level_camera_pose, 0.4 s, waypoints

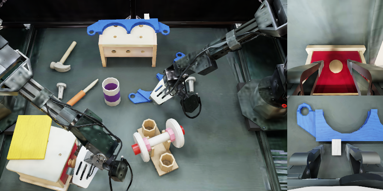R 74 838 548, -20 96 17, 69 1 72, 41. L -191 802 287, -51 85 13, -25 0 -97, 47. Camera 857, 2 84 55, 100 -2 0
R518709387480596517569501572041 L452701322449585513475500403047

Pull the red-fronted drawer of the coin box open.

R519709387479596517569502572042 L452701322449585513475500403044
